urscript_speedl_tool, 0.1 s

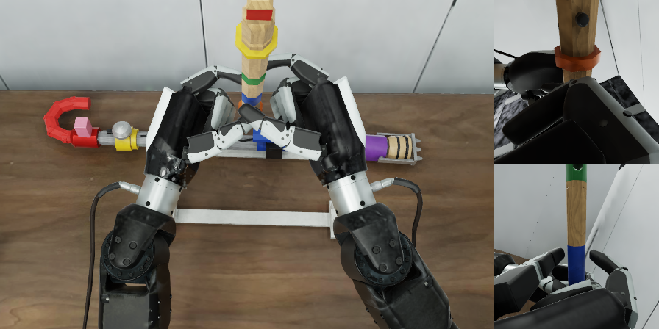R 6 533 366, -96 -25 9, 19 -39 90, 33, tips -5 129 181, -6 180 177, -16 124 109, -30 128 112, -51 130 118. L 9 580 386, 92 -39 0, -16 -40 90, 21, tips 45 140 167, 43 179 163, 39 129 100, 54 130 101, 76 130 103. Camera 844, 0 89 46, 100 0 0

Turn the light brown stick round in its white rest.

speedl(in_tool([0.000, 0.000, 0.000, 0.00, 0.00, 0.00]), a=5) # right
rq_move(255) # right
set_thumb([0.000, 0.000, 0.000]) # right
set_index([0.000, 0.000, 0.000]) # right
set_middle([0.000, 0.000, 0.000]) # right
set_ring([0.000, 0.000, 0.000]) # right
set_little([0.000, 0.000, 0.000]) # right
speedl(in_tool([0.000, 0.000, 0.000, 0.00, 0.00, 0.00]), a=5) # left
rq_move(255) # left
set_thumb([0.000, 0.000, 0.000]) # left
set_index([0.000, 0.000, 0.000]) # left
set_middle([0.000, 0.000, 0.000]) # left
set_ring([0.000, 0.000, 0.000]) # left
set_little([0.000, 0.000, 0.000]) # left
